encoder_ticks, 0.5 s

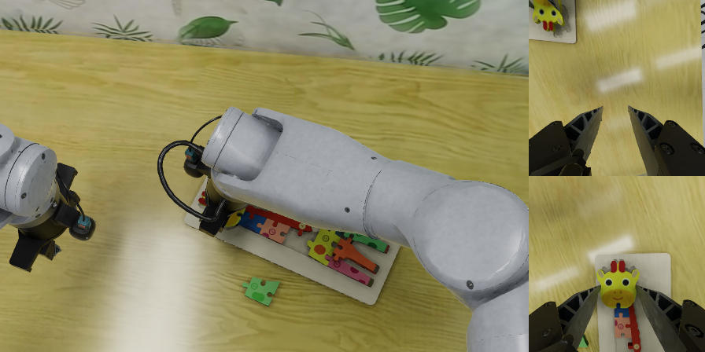R joints -7 -94 -31 -60 91 49 9, 419 125 45, 4 18 -98, 94 -34 -2, 50. L joints -13 -14 35 -108 -3 17 -66, 328 337 122, 0 0 -100, -97 23 0, 37. Camera 100 27 1084, 34 4 -94, 11 -99 0
1966,974,1693,1365,3081,2609,2153,50,1904,1894,2451,816,2014,2237,1298,37

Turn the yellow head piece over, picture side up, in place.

1982,936,1631,1393,3115,2579,2171,40,1905,1896,2450,814,2015,2237,1298,37
